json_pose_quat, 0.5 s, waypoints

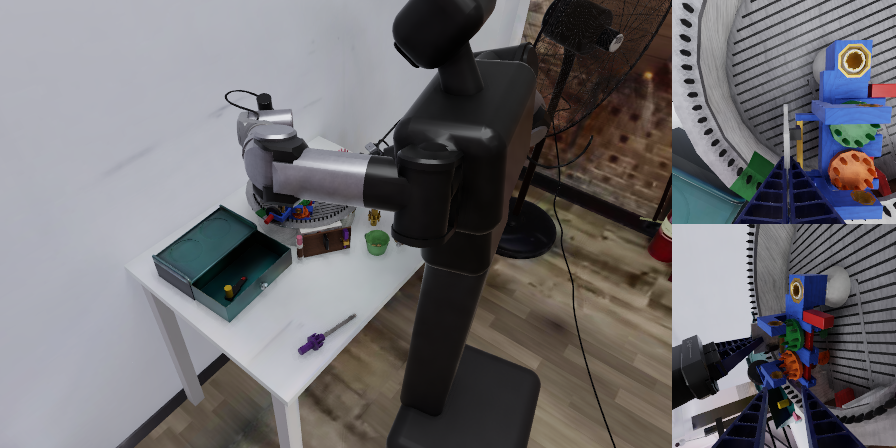R 316 -94 159, 83 33 -46, -41 -19 -89, 29. L 453 -18 128, 11 -25 -96, -93 -36 -1, 4. Camera -151 858 1044, 31 -65 -70, -90 -44 1
{"right": {"position": [0.316, -0.094, 0.159], "rotation": [0.427, -0.712, 0.470, -0.300], "gripper": 0.029}, "left": {"position": [0.453, -0.018, 0.128], "rotation": [0.074, 0.817, -0.560, 0.116], "gripper": 0.004}}

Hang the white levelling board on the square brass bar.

{"left": {"position": [0.447, -0.019, 0.127], "rotation": [0.077, 0.819, -0.557, 0.114], "gripper": 0.000}}
